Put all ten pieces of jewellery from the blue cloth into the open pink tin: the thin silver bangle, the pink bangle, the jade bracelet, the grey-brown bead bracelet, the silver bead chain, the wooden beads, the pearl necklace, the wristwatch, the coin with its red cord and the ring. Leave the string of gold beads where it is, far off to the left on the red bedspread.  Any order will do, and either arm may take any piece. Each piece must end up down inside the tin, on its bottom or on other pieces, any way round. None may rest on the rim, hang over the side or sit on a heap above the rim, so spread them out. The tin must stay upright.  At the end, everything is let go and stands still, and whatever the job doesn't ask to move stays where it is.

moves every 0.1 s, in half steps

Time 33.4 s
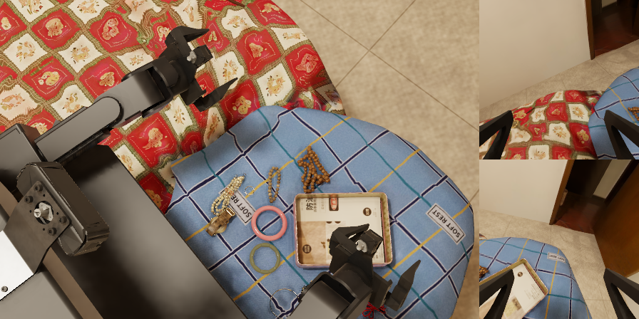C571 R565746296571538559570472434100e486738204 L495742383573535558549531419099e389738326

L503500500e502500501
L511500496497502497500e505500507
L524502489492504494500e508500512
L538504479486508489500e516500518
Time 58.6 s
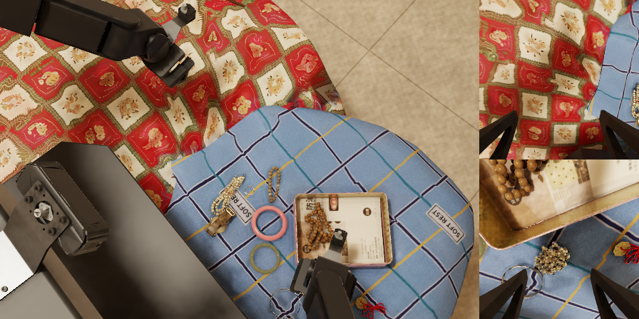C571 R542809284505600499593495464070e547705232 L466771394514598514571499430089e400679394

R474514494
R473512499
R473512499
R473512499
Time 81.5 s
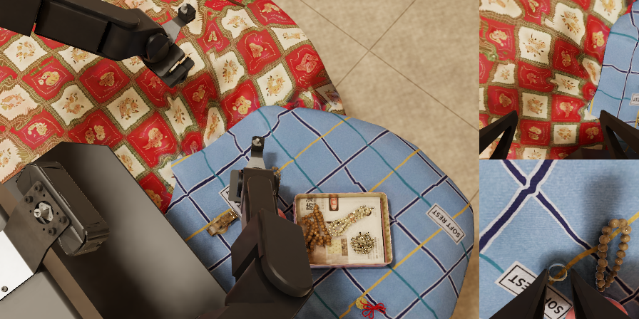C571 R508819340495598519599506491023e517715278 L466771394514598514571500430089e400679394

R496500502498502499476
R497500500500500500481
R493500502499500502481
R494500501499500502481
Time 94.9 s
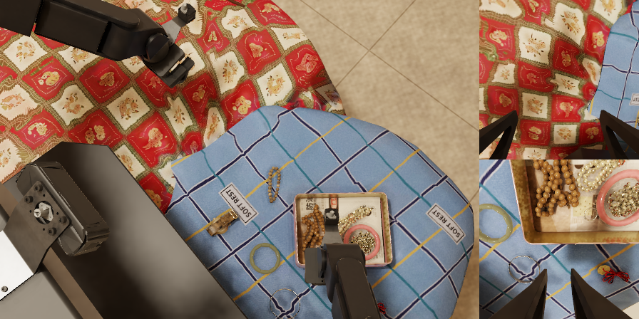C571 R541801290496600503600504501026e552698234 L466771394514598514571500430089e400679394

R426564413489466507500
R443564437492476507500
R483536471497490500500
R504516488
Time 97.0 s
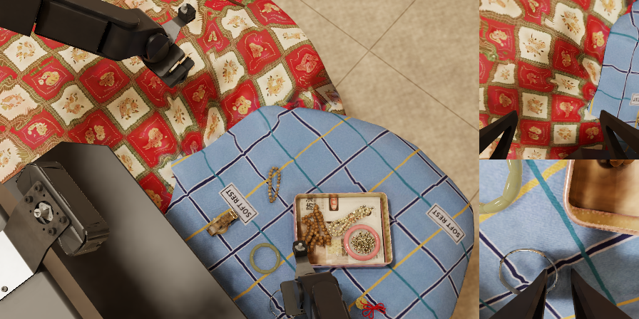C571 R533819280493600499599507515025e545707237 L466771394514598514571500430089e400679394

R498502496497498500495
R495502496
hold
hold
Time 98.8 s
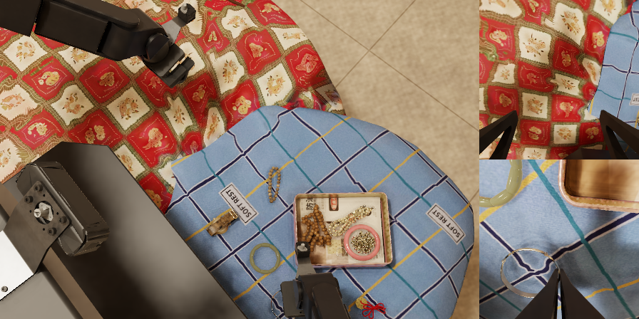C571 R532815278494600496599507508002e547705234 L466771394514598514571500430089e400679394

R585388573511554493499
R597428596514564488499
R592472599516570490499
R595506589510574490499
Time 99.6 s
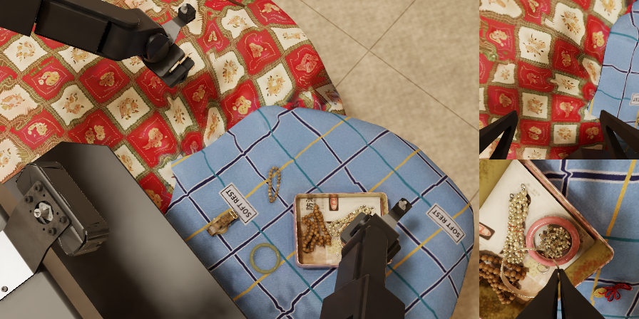C571 R567807306508599506568499427002e543706249 L466771394514598514571500430089e400679394

R531524512501522498499
R516522503501510498499
R510522498501506498499
R499518502
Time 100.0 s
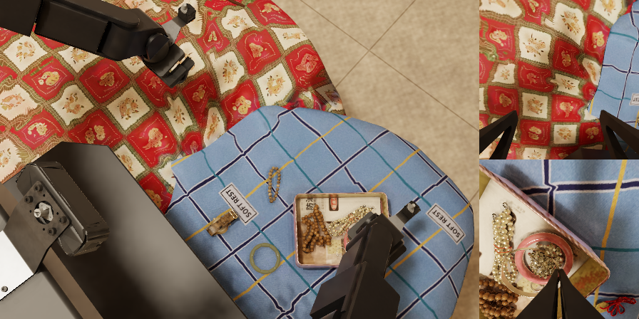C571 R571811306511599506564498423002e540708256 L466771394514598514571500430089e400679394

R493518502
R492514504
R493510505
R493506505
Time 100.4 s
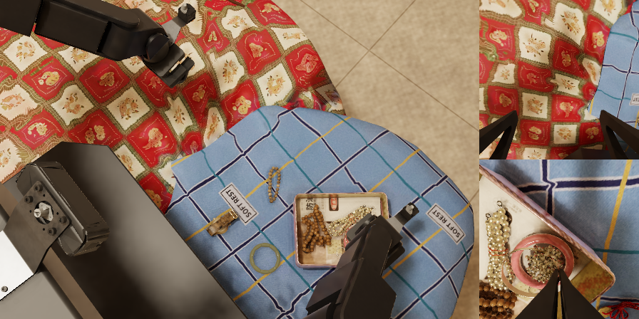C571 R570813306511599506563498423002e539708258 L466771394514598514571500430089e400679394

R493504505
R492502507
R491502508
R492502507
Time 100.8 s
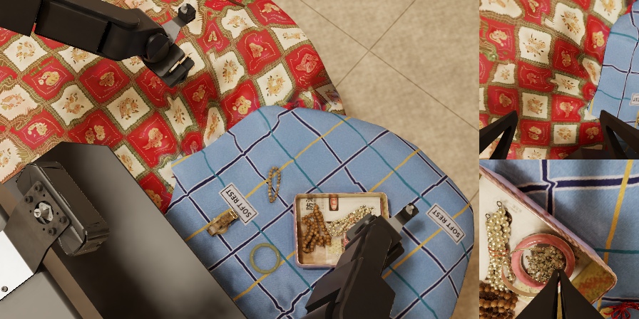C571 R570813306510599507563499422002e538709258 L466771394514598514571500430089e400679394

R495502503
R498500499500500500514
R501500498499500502511
R501500498500500500508
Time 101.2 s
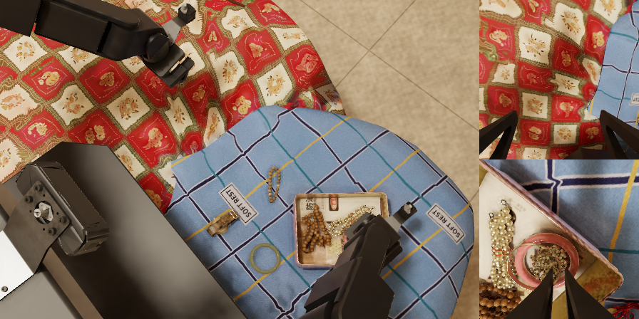C571 R569814307509599507563499422012e538709258 L466771394514598514571500430089e400679394

hold
hold
hold
hold
hold
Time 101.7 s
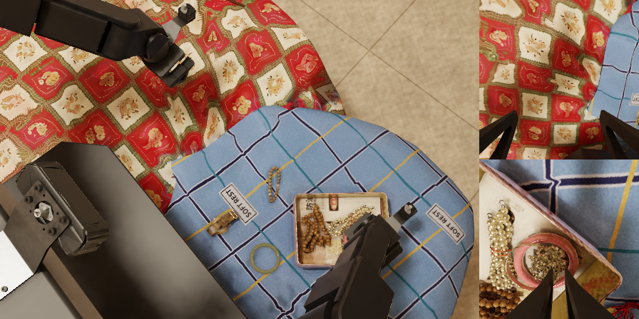C571 R569814307510599507563499422012e538709258 L466771394514598514571500430089e400679394

hold
hold
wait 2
R484478497499496502500
R469458493496492505500
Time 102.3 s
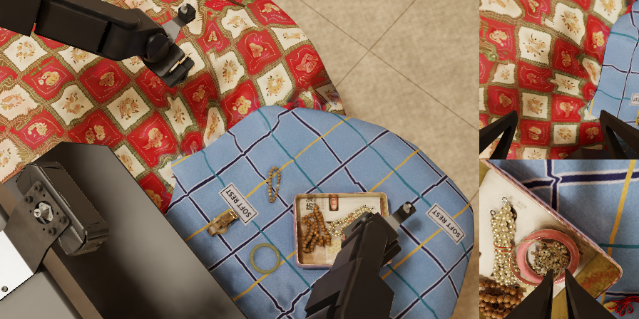C571 R567811306509599505562499422012e539708256 L466771394514598514571500430089e400679394

R428446496498478509500
R399446498497470510500
R355466512497460516517
R340488510496458517517
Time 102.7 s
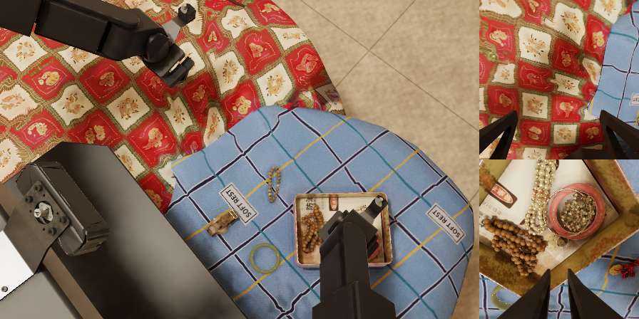C571 R549803305500600502575501434023e544707245 L466771394514598514571500430089e400679394

R331500506493458518511
R335500501492460517500
R350510508493464515500
R363520511496466515500
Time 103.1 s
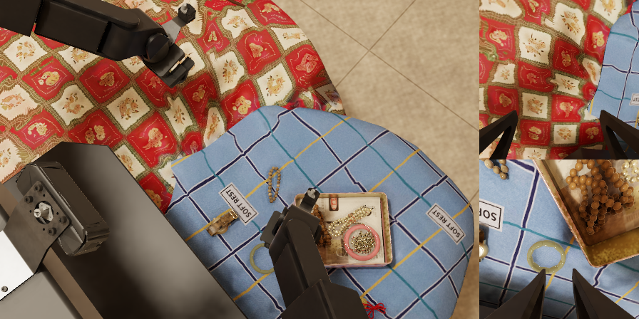C571 R520804305490599495589507454029e540711248 L466771394514598514571500430089e400679394

R403530502495476509500
R440534495495484506500
R478524495496494502500
R503514497
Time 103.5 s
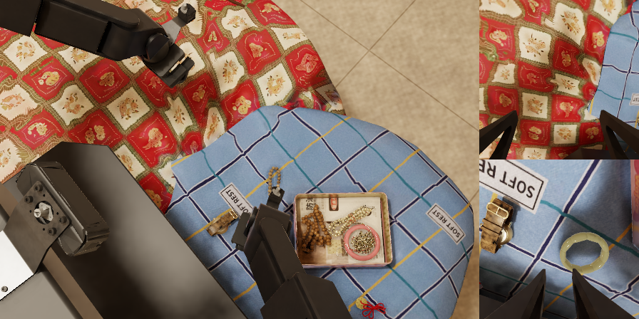C571 R508808306485599493592512463029e536714252 L466771394514598514571500430089e400679394

R508506496
R505504497
R504502498
R504502498
R504502498
R504502498
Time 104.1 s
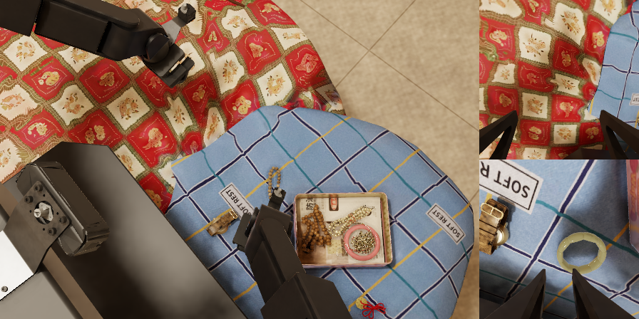C571 R509809305485599492592511462029e536714252 L466771394514598514571500430089e400679394

hold
hold
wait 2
R499510502
R497520500
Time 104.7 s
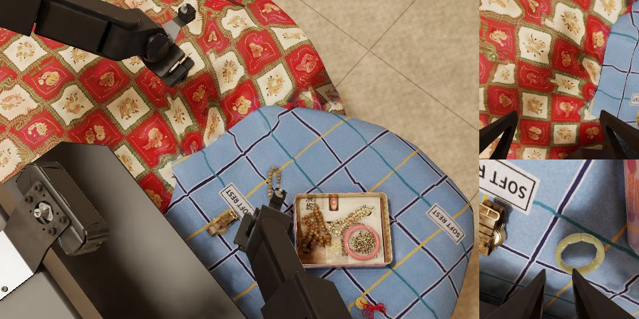C571 R509809305486599492592510462029e535714252 L466771394514598514571500430089e400679394

R495532496500498497500
R491540492
R489538491
R495532493
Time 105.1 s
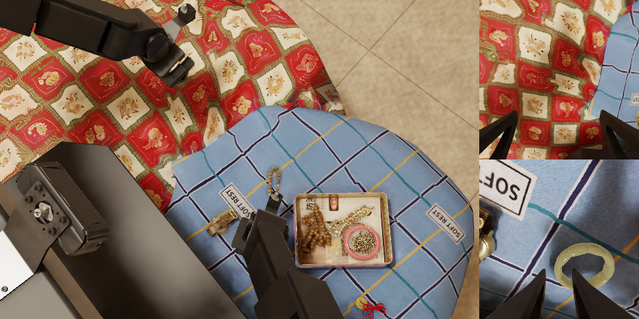C571 R508816305487599492593509464029e532717254 L466771394514598514571500430089e400679394

R498520496
R498512496
R494506498499502502496
R493502499
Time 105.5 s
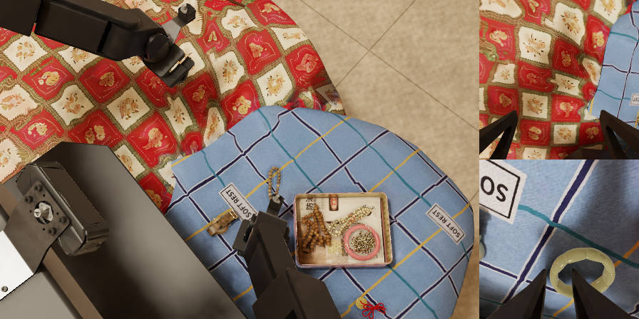C571 R509818304488599491593508463026e531718255 L466771394514598514571500430089e400679394

R492500501
R493500499
R494500501
R494500501
R494500501502500501476
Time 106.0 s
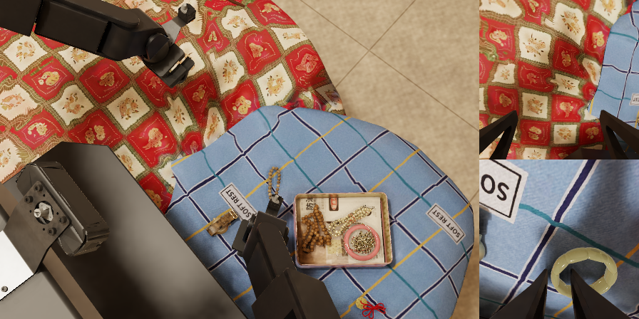C571 R508818304488599491592508463018e530718255 L466771394514598514571500430089e400679394

R496500502502500501476
R497500500502500501489
R500500500500500500492
R498500499500500500492
R498500499500500500492
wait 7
R507468498
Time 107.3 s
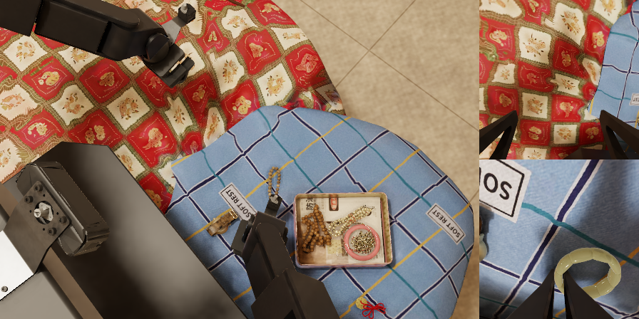C571 R507818304487599491592508463010e531717254 L466771394514598514571500430089e400679394

R509436495
R530396504504492501492
R564370516508488496492
R611396528513478490492
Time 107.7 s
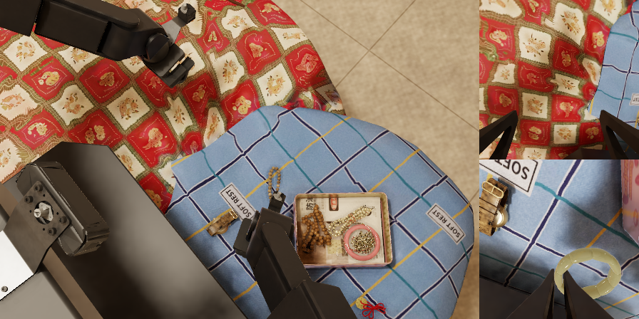C571 R509804301485598489593510465010e539712249 L466771394514598514571500430089e400679394

R631438523514468488492
R656484504507468485492
R682504497505468481492
R695514503505472478492
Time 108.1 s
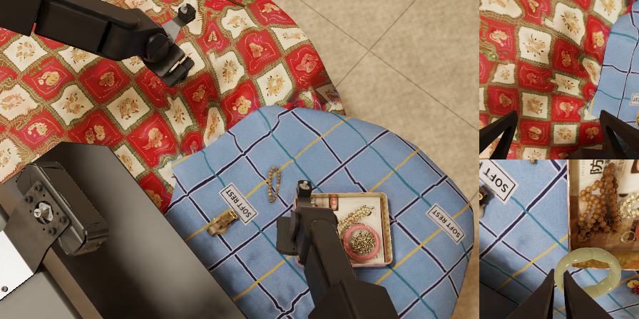C571 R532799304490599496599510498010e548700249 L466771394514598514571500430089e400679394

R690516506506474479492
R666522505505478481492
R639522509503482484492
R591522511500490487492
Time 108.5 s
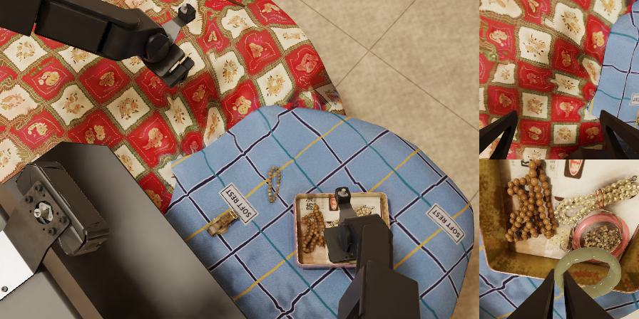C571 R556806304495600499599505515010e547697257 L466771394514598514571500430089e400679394

R565520509500500487492
R539518503499502492492
R526520500498502493492
R512522497
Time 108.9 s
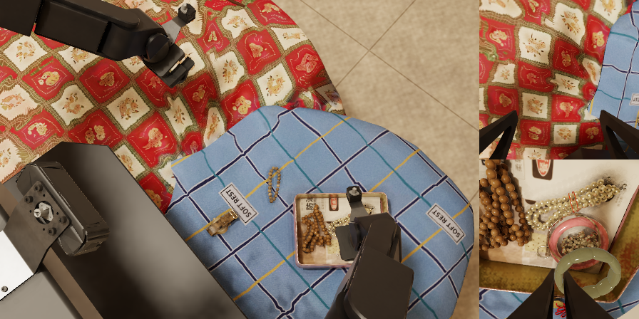C571 R561810305499600500599501515010e543699264 L466771394514598514571500430089e400679394

R511520496
R514512498
R517506498
R514500498
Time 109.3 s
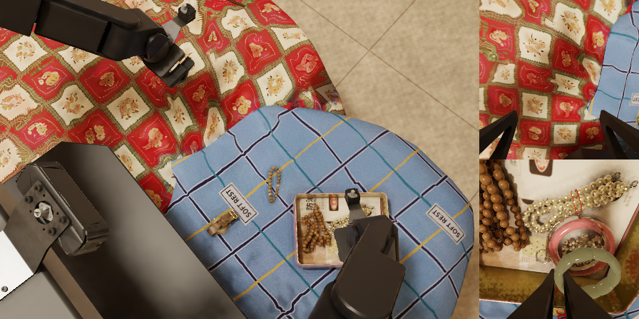C571 R561812305499600500599501515010e540702266 L466771394514598514571500430089e400679394

R511500499
R509498502
R509498502
R506498502
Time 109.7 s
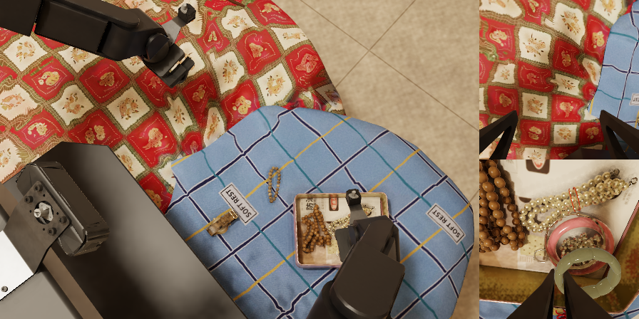C571 R562813305500600499599501515010e539702267 L466771394514598514571500430089e400679394

R509498502
R506498502498500499514
R506498502498500499511
R503498503500500500509
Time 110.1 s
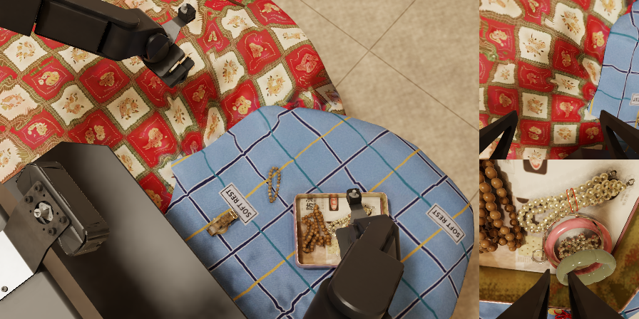C571 R562813305500600499599500515019e539702268 L466771394514598514571500430089e400679394

hold
hold
hold
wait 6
R491466511504502498500
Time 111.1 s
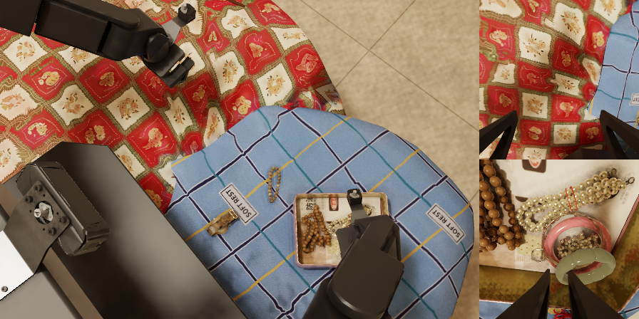C571 R563813305500600499599500515019e539702268 L466771394514598514571500430089e400679394

R481434518507504498500
R442396543516504505524
R425374568522508502524
R380404599526508503514
